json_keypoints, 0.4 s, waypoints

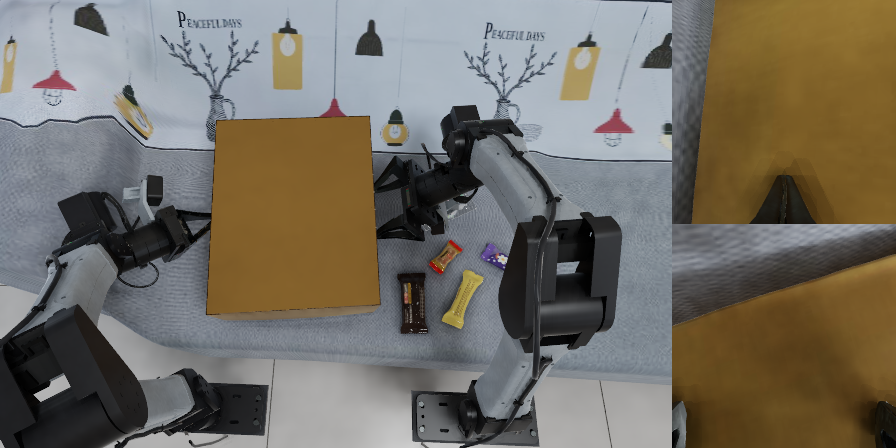R 334 -59 100, -17 77 -61, -97 -5 22, 93. L 307 237 97, 56 -70 -45, 6 -50 86, 0. Camera 52 8 806, 34 1 -94, 4 -100 0
{"right": {"points": [355.1, -152.0, 173.1, 389.4, -56.7, 87.3, 278.9, -62.1, 112.1]}, "left": {"points": [239.9, 320.7, 150.6, 307.8, 232.0, 105.7, 306.6, 242.0, 88.5]}}

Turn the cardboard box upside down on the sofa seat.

{"right": {"points": [350.5, -126.2, 157.1, 371.4, -23.6, 75.6, 265.0, -35.1, 112.5]}, "left": {"points": [231.7, 298.9, 134.3, 291.3, 200.6, 98.4, 290.1, 208.6, 80.1]}}
